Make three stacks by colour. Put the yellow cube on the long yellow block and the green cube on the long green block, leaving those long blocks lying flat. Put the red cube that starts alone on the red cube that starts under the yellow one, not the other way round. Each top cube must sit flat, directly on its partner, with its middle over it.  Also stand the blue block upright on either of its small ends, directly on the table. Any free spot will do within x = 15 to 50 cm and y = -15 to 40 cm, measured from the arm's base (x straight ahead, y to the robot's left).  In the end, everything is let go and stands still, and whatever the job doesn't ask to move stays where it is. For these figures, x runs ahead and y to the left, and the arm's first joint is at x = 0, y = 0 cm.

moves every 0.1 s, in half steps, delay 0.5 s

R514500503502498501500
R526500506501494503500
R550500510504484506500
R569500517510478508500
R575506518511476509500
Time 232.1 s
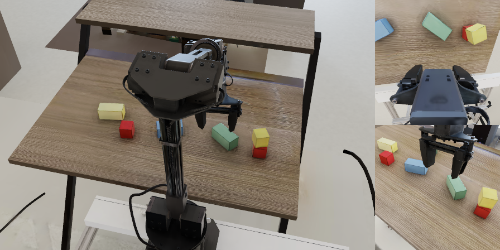C545 R515638387510598484404514526050

R567508515509478510500
R544506509506488507500
R536510508506486507500
R534512512508480508500
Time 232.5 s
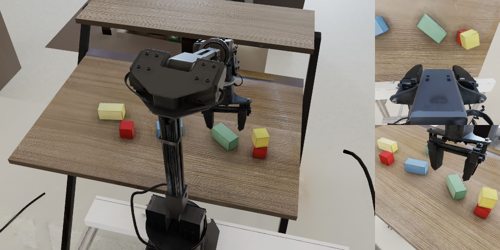C545 R521637387509599486402511516050

R534512512508484508500
R527514509508488508500
R518516508507488505500
R515514506505490504500
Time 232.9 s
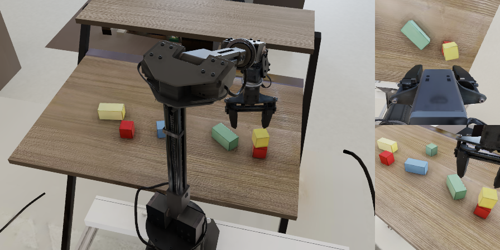C545 R532638389506599492400506501050

R510514506505490504500
R508510506503496503500
R504510506
R501514507
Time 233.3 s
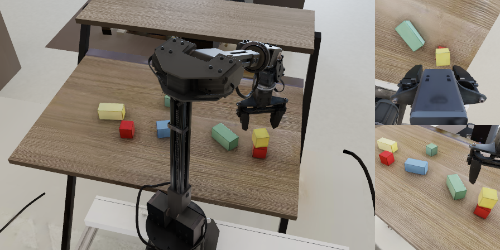C545 R537640390502600496401502489050

R501516507
R500512504
R498506504
R498504504
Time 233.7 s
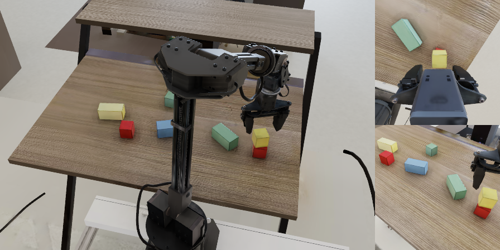C545 R538643390500600498401500484050

R498504504
R498504504
R498504504
hold
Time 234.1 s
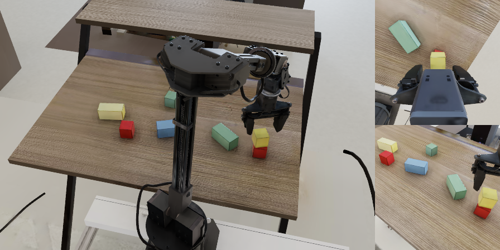C545 R539644391501600499401500484050

hold
hold
hold
hold
R498512506
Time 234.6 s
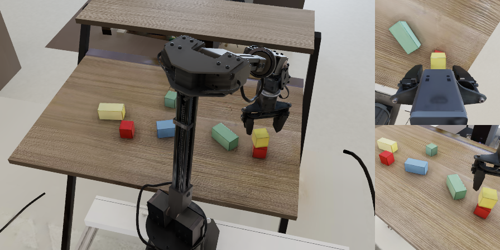C545 R539644391500600499401500485050

R496526509503502499500
R494530508
R494532504
R494530500
R493526497
R494518498497502501491
R494512498497502501491
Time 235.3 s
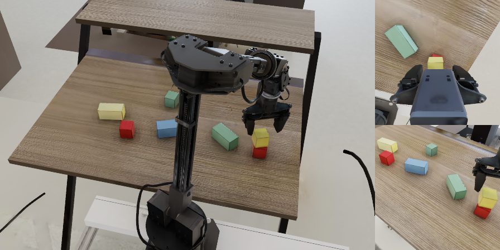C545 R540647393502600502401502485050

R494508500500502500472
R494504500500502500477
R494502498497502501487
R494502498497500501492
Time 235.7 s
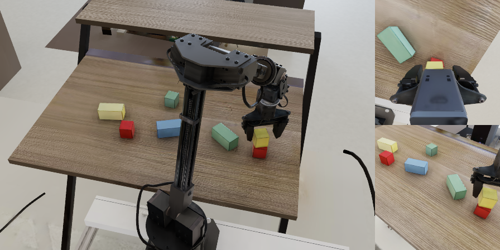C545 R540651393502600502401502485049

R494502498497500501492
R494502500499500502492
R494484500
R494468500
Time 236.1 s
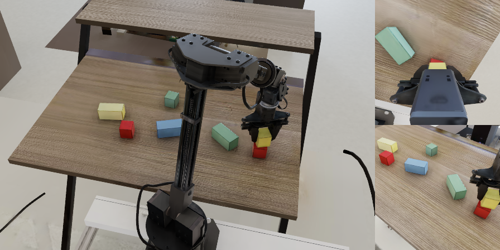C545 R540652393502600502401502486028

R468466510
R447468524
R444472525503498497490
R440480521
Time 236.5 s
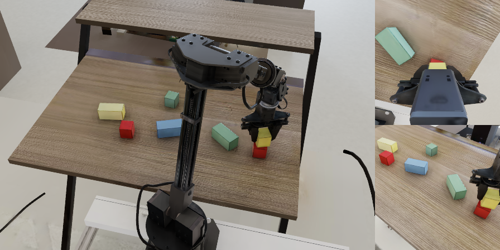C545 R540652393502600502401502487028

R433486520501500498490
R428486522
R450488516
R449490518500498500490
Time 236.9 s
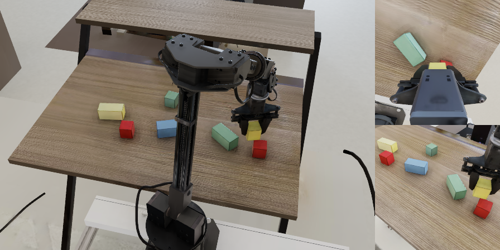C545 R533648396501600501401501488028

R440490519
R429490525501500498490
R449490518
R449492518
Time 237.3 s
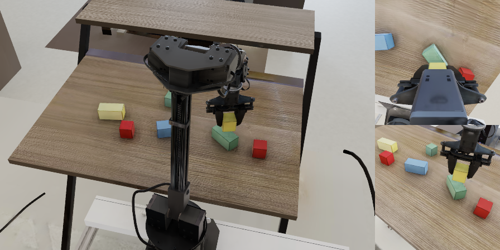C545 R520647400500600502401500490028

R443490524503500499490
R430490529503500499490
R450494521
R451496519
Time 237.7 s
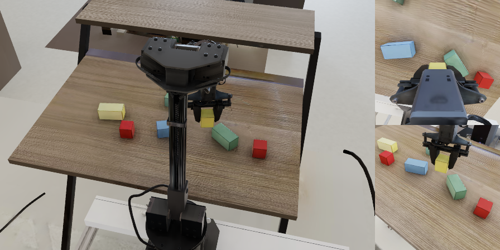C545 R508647403499600500400499492028

R443496524501502498490
R430496529
R450496521
R450496521501498498490
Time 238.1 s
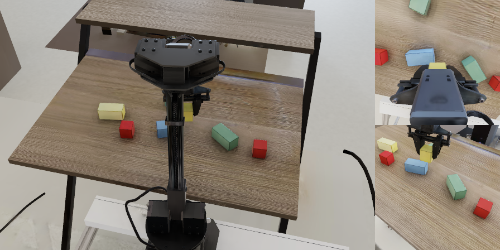C545 R497645406499600501400499494028

R442496526501504498490
R430498529
R451498519503498499490
R453500520503500499490
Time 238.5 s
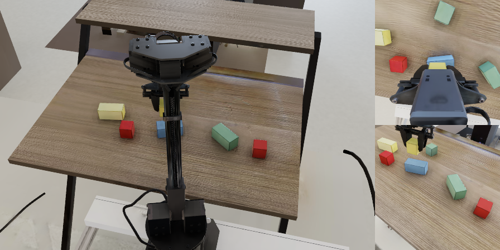C545 R486646410499600501400499496028

R442500526503504499490
R437502526
R441504523501500498490
R448504522501504498490
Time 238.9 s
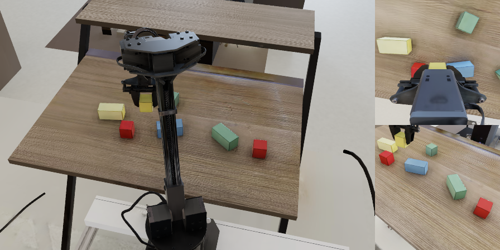C545 R474646414499600500400499499028

R457502519
R476500512
R482502512501500498490
R481502514
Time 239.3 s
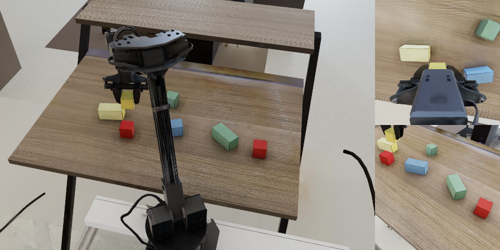C545 R464647418498600501400498502028

R479502513
R483502510503500499490
R487500510
R494502508
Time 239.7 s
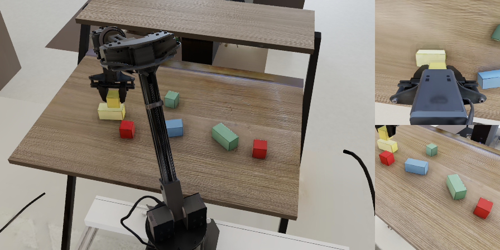C545 R456648420498600500400498504028

R499506508
R501510509
R500508506
R501502507
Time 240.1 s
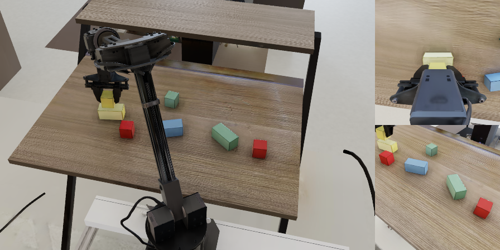C545 R452649421498600500400498505028

R501496507
R501496507
R502498505
R502498505
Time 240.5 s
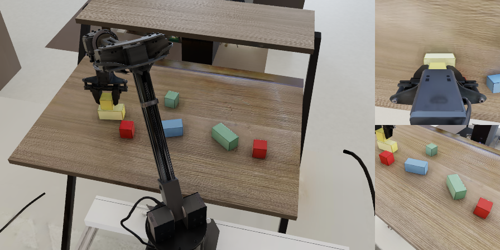C545 R452651421499600499400499505028

R502496505
R501498503
R498498504
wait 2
R507500505
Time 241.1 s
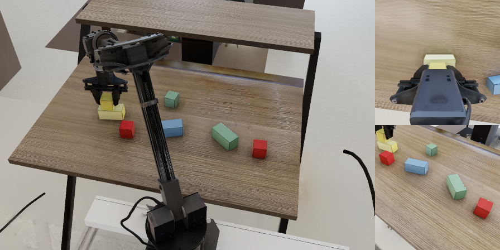C545 R452651421499600500400499505028

R511502509500502500490
R511506509500502500507
R507508505
R506506502500500500522
R506502502500500500522
R506486502498500499514
R506472500
R516454487
R528442473
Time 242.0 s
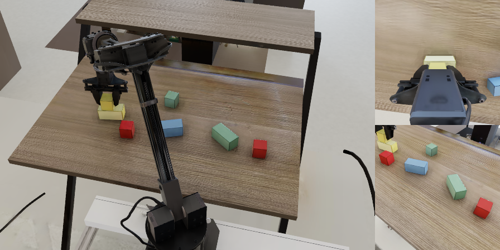C545 R452652422499600500400499505032

R541448458502502501500
R551474445
R543490453
R536500465501502498500
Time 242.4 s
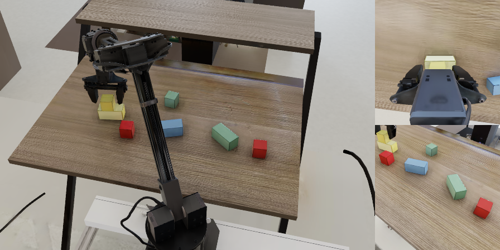C545 R452650422499600500400499505049

R531510467
R530516469
R520506482
R515510489
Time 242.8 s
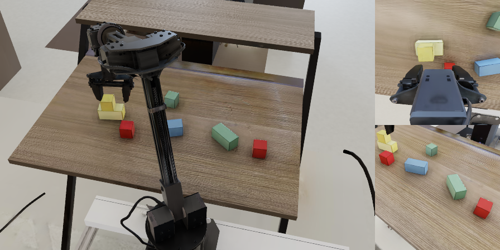C545 R458643414499600500400499506049

R512516492
R512520492
R511518494
R511514494499502497500
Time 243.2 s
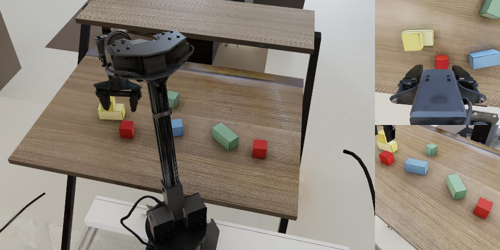C545 R462645408500600500400500507049

R511514494
R509516495
R507518494
R507514494
